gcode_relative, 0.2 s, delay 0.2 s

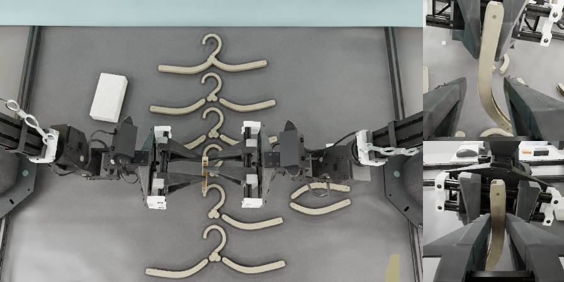R -1 -3 149, 0 100 3, 100 0 -2, 11. L -4 14 118, -1 -100 -4, -98 0 18, 30. Camera -154 -12 818, 28 1 -96, 2 -100 0

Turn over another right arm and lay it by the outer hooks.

T1 G91 G1 X0.0 Y0.0 Z0.0 A0.0 B0.0 C0.0 S0.0
T2 G91 G1 X0.5 Y-0.2 Z0.2 A0.0 B0.0 C0.0 S27.5
